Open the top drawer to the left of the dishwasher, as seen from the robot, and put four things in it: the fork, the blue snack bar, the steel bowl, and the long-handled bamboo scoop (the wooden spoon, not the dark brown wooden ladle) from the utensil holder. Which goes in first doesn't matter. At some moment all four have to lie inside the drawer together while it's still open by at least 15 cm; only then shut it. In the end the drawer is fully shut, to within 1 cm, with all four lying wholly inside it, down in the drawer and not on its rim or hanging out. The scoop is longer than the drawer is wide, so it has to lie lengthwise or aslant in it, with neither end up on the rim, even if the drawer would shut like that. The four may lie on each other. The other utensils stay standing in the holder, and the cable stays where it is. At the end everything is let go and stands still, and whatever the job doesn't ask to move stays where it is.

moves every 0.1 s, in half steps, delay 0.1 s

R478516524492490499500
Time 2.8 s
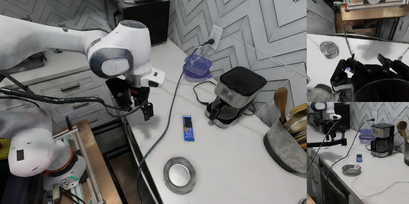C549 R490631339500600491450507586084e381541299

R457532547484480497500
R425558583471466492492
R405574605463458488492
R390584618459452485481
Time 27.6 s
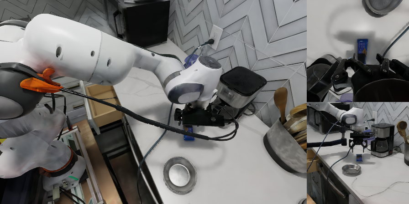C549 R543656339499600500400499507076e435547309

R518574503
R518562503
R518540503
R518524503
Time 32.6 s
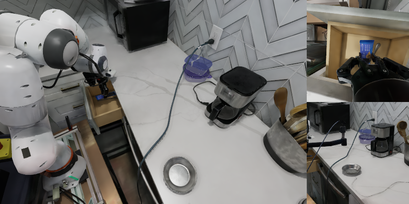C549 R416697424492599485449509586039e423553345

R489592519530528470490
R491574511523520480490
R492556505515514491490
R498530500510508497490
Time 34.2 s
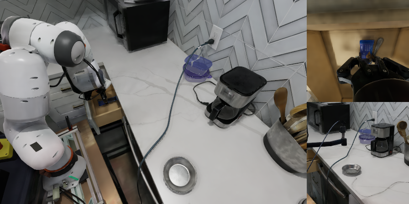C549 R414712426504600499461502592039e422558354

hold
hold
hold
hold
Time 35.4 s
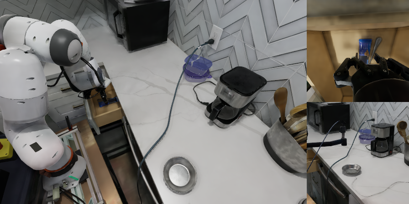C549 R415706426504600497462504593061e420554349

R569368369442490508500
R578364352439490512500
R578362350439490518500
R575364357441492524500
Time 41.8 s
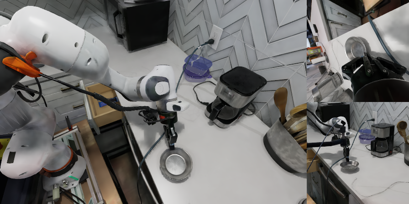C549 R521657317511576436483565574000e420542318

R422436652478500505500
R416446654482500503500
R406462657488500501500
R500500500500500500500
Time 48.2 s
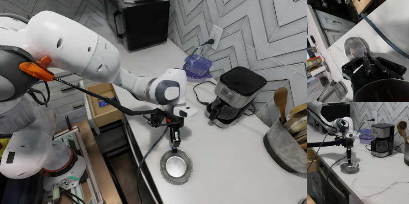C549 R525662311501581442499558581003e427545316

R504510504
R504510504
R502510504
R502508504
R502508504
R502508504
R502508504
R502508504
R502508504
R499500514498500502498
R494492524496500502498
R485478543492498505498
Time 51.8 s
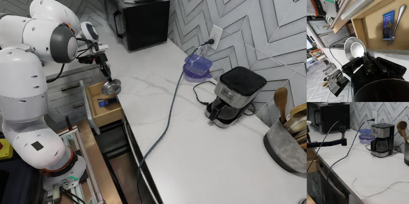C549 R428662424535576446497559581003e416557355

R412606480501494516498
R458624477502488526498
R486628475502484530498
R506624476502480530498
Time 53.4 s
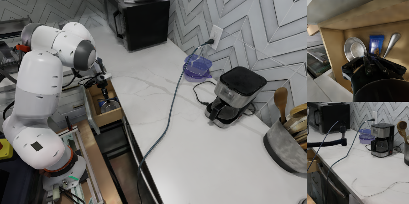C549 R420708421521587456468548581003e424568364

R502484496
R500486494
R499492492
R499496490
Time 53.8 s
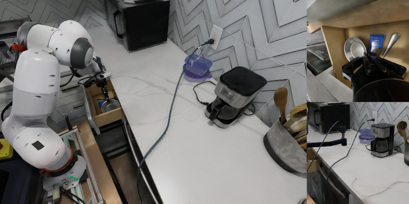C549 R421706421522587457466549581003e423567363

R499500492
R500502494
hold
hold
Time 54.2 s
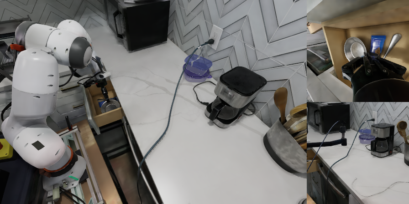C549 R421706420522587456466549580003e422566363

hold
hold
R500500502500502500526
R500498502500502500526
R500498502500502500523
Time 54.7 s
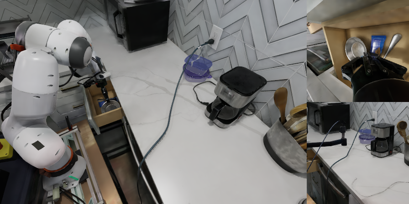C549 R420706420522587456466549580015e422566363

R500496504500500500514
R499470508498500500505
R495442514
R511408485494502504500
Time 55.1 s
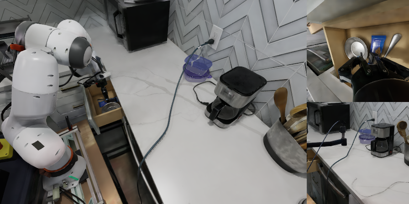C549 R421704420522587455467550580029e422564361

R527384454490502507500
R551366418487502509500
R567358393485502511500
R580358378483502511500
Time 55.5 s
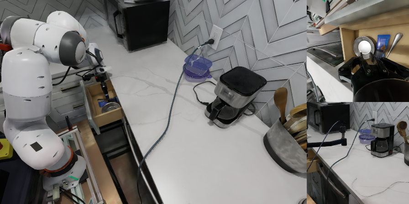C549 R426687414516585449467553578029e419557353

R586360372485502509500
R592374378487502509500
R597386385488502507500
R607404397490504505500
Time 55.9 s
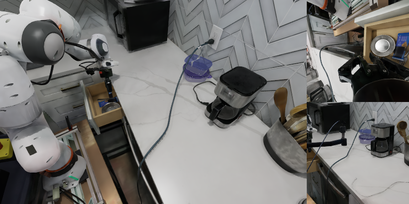C549 R440667397510581442466557574029e414547338

R618418406492506505500
R637432413494508502500
R651442418496510502500
R667450425498510498500
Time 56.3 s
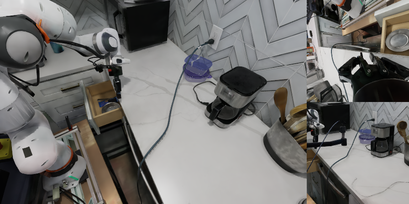C549 R459655383505579440468559574029e411543330

R678454432500508494500
R682456436503508492506
R684458440507506489506
R686460439513504487507
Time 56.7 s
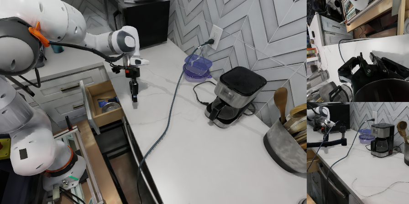C549 R483648371503580440474558577035e414543326

R689464441519504485500
R688464437523502480500
R688460433525502478500
R686458428528500474500
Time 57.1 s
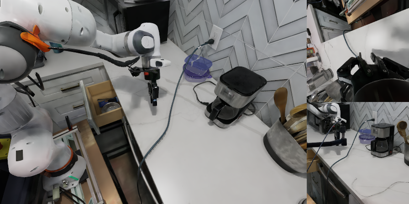C549 R509642361506586450482551584037e417543323

R681454426530498472500
R679450422532498468507
R675448420536498464507
R673450420539498459506
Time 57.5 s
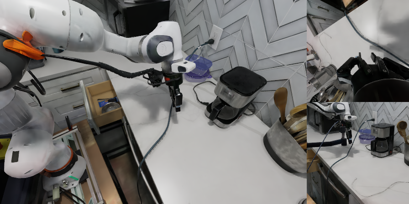C549 R535635348519592465490538592045e419542318

R671450420543498457500
R671452422543496453500
R671454426543496451500
R676462432540496445500
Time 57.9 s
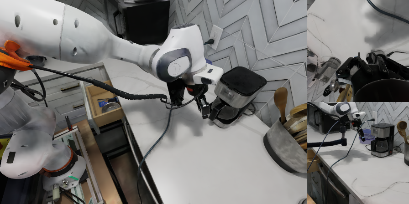C549 R560625334540590486497517599045e422543314

R682470440538498439500
R685476450534498436500
R688482457532500434500
R688482469528500434500
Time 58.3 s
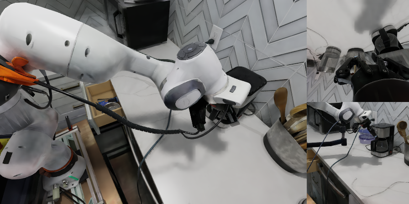C549 R584618324567574502500497600045e431546311

R693482477526500432500
R680486490522500436500
R666490495518500443500
R620498500513500461500
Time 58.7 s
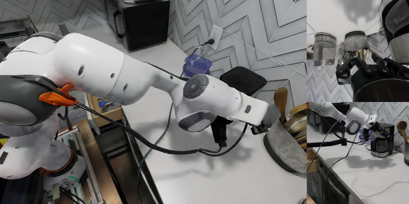C549 R607614320587549508499486599045e446554308

R581500507508498475500
R549498511503498486500
R529494512501498490500
R521494513499498492500
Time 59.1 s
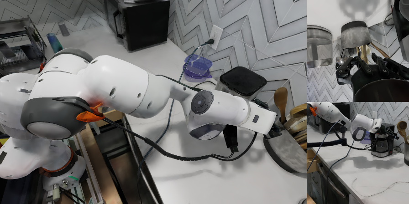C549 R615615319591542509498483599045e455561307

R517500513500498494500
R513506511
R511510507
R506508504
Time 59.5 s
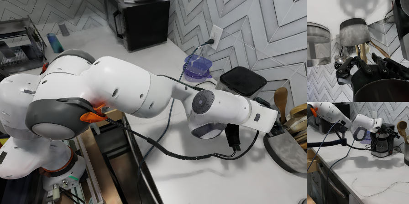C549 R617614321591540510497483599045e456563307

R504502500
R500498500
R498496500
R496496500
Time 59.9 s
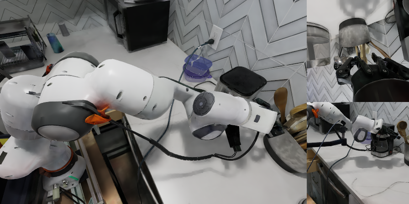C549 R618615321592539510497483599045e457564307

R496498500
R496500500
R496500498
R496500498
R496500498
R496500498
R496500498
R496500498
R496500498
R496500498
R496502498
R496502498
R496504498
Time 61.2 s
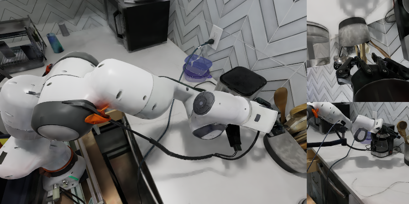C549 R617614321592539510497483599045e457564307

R496504498
R518512501500500496500
R540520501501502492500
R565528506501502488500
R589534510501502486500
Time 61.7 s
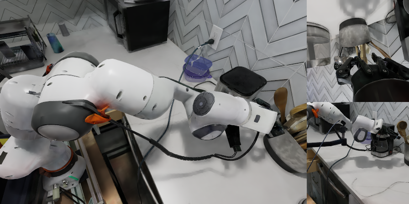C549 R618616320592539509497484599045e459566308

R593530512501500486500
R589524512501500486500
R575514509501500488500
R563506506501500490500
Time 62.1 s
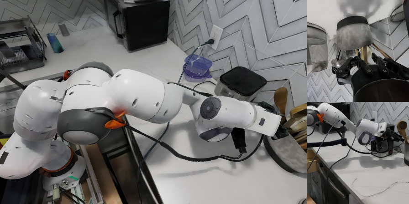C549 R627621321593537509497484599045e464573309

R546502505501500492500
R536500506502500494500
R528500504
R522502505
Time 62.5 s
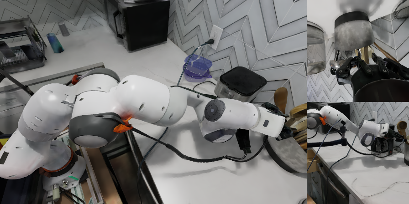C549 R630620322593534509497483599045e467577309

R520504505500500496460
R520506505500500496460
R518504505500500496460
R514500503500500498468
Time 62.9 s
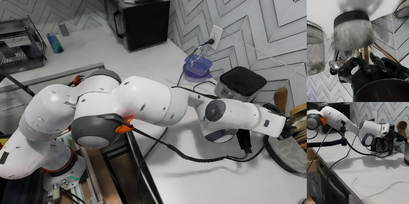C549 R632622322594534509497484599023e468579309

R510494501502500498478
R504492498502500498484
R502494498502500500485
R500494498500500500485
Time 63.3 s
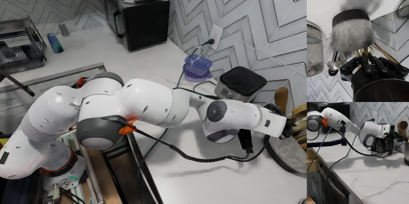C549 R633622322594533509496484599016e469581310

R500494498
R498494498
R498496498
hold
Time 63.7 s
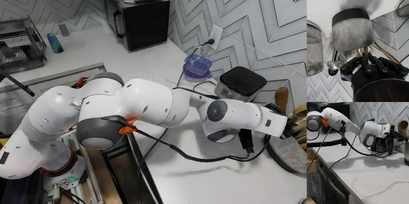C549 R633621322594533509496483599016e469581310

R492488495
R485474493
R473448488
R461424485
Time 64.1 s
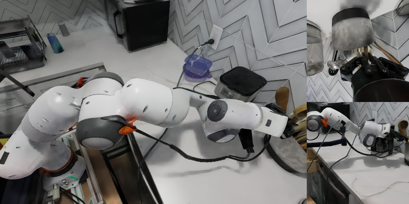C549 R633619322594532509497483598016e468579309

R449412481
R439408480
R433412480
R429416483498498506490
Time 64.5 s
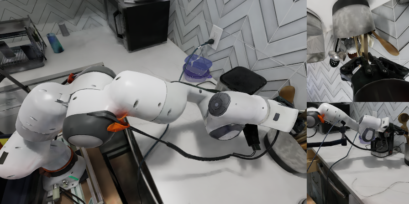C549 R630604319595530509497483598016e464572307

R427422487499498508490
R425426489499498508490
R429434493499498508490
R431438495498498506490
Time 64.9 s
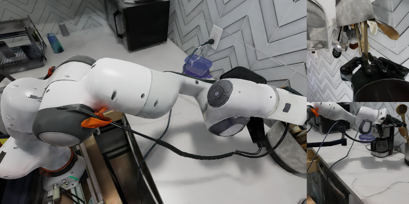C549 R624589315595530508497483598016e456563304

R432450501497498508490
R432460505495498512490
R423482521489496521490
R412498536484494527490
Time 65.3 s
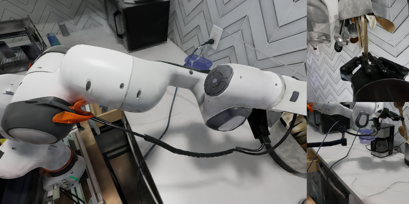C549 R618580314594532508497484599016e449557304

R397520553476492538490
R384534566469490546490
R357550586460486559490
R334560601452482567490
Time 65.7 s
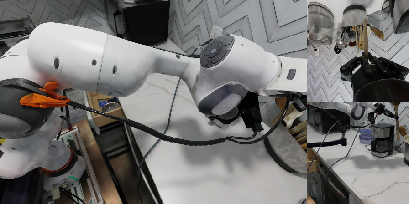C549 R607582322585552507495496600016e439550307

R319568612447478570490
R315570615444476568490
R317574612444472562490
R321578610446470560490
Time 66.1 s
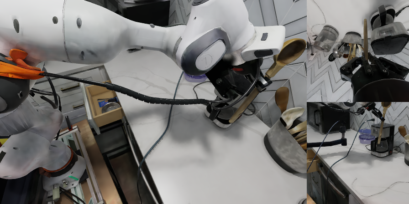C549 R584590340562579498483517597016e429545312

R325580608450468555490
R327578608451468553490
R329574606455466551490
R331572605459466549490
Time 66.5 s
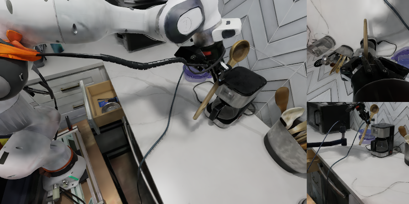C549 R559601357538591485463530588016e424543317

R332568603465464544490
R334564603467462542490
R334566599471460540490
R334570599473460540490
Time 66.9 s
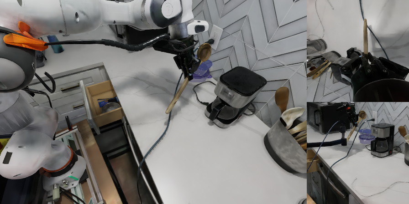C549 R534609374521594475443533575016e422543321

R351566586478464534490
R367562575484468529490
R411544544489476521490
R445530520495484514490
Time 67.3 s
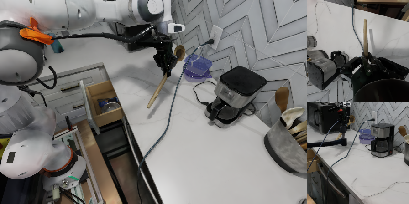C549 R516617386513594468429532563016e421544324

R470520504497490510490
R480516497499494508490
R480514499499494508490
R482514499501494508490
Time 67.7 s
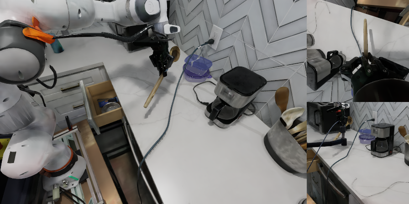C549 R514618387512594467427531561016e421544325

R482512501500496506490
R486508501
R492504499
R494500500
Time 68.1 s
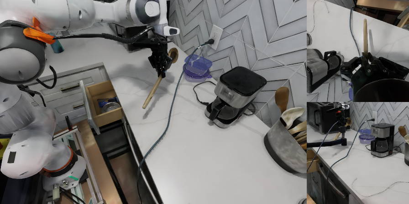C549 R512620387510594467426529560016e421544325

R496496500
R498496500
R500496498
R500496496
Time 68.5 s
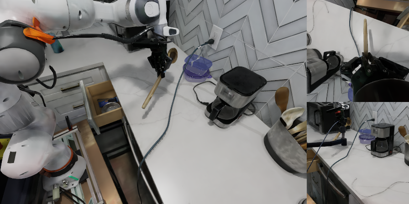C549 R512619387510594467425529560016e420544325

hold
hold
hold
hold
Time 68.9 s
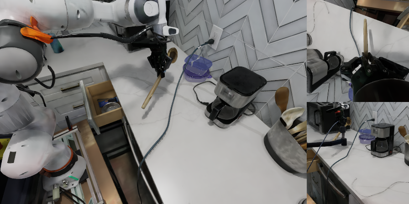C549 R512619386510594467426529560016e420544325

hold
R502502504
R502502504
R502502504
R502502504
R502502502
R502502502
R473514522496492506490
R443528542493486513490
R400546569489476519490
R367558585486470525490
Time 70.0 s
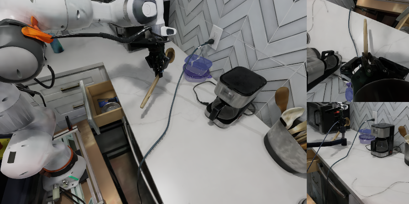C549 R506622391509594467421527556016e419544326

R346564590486466525490
R338564591486464525490
R337564585489464521490
R337562581493462518490
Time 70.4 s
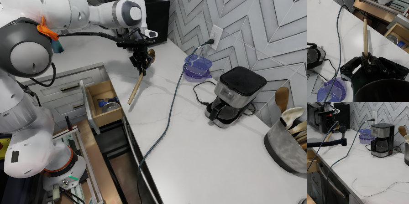C549 R482632407505593464410520539016e418544330

R339562577497462516490
R339564579503460514490
R341566581507458512490
R341568581511458509490
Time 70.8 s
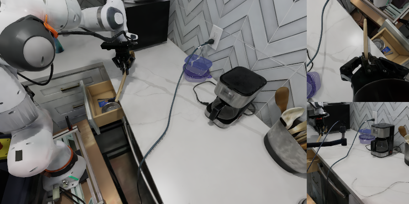C549 R456641419505594465403513520016e416545333

R341572581515454507490
R343576581518450505490
R358582572520446501490
R374584565524442494490
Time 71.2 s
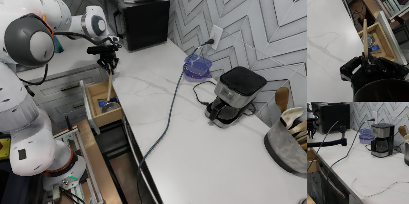C549 R431652431509597476400508497016e412545335

R405594548525432486490
R424602535525426480490
R455612511522416472490
R476618494520408469490
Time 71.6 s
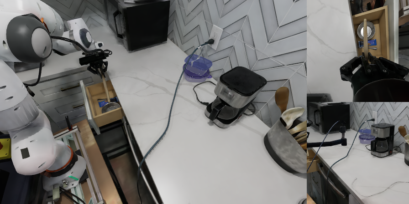C549 R418666438522597495408519466016e410545336

R508614473514406465490
R532608462508406465490
R554604462497414462490
R564602470491420460490
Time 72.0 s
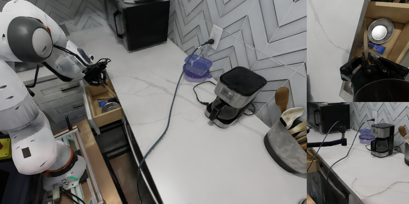C549 R422682433539591514440537429016e412546338

R557602490481430459490
R549602509475436460490
R542600521471448458490
R538596534471452458490
